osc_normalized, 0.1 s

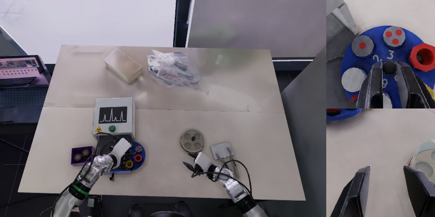R 287 -90 59, 49 76 -43, 84 -55 -1, 38. L 304 160 68, 46 -45 -76, -64 -77 6, 14. Camera 78 15 985, 43 0 -90, 2 -100 0

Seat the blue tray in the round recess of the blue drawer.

[0.000, 0.000, 0.000, 0.000, 0.000, 0.000, 0.07, -0.005, 0.084, -0.001, 0.006, 0.000, 0.001, 1.00]
